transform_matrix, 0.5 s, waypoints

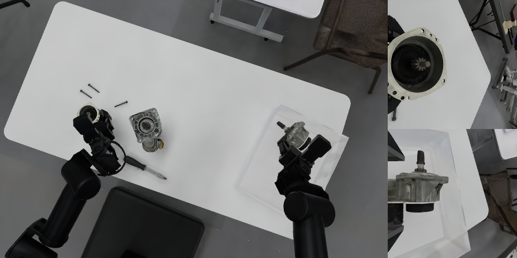R 593 -399 111, 54 -15 -83, -31 -95 -3, 88. L 442 280 90, 49 61 -63, 77 -64 -2, 63. Camera 430 -98 1156, 9 4 -99, 36 -93 0
right matrix: 0.787 -0.305 0.536 0.593 -0.269 -0.952 -0.148 -0.399 0.555 -0.027 -0.831 0.111; gripper: 0.088
left matrix: 0.411 0.769 0.489 0.442 0.474 -0.639 0.606 0.280 0.779 -0.017 -0.627 0.090; gripper: 0.063

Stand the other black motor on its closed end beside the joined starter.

right matrix: 0.787 -0.307 0.535 0.593 -0.269 -0.951 -0.149 -0.399 0.555 -0.027 -0.832 0.111
left matrix: 0.384 0.780 0.494 0.436 0.473 -0.625 0.621 0.277 0.793 -0.005 -0.609 0.078; gripper: 0.022
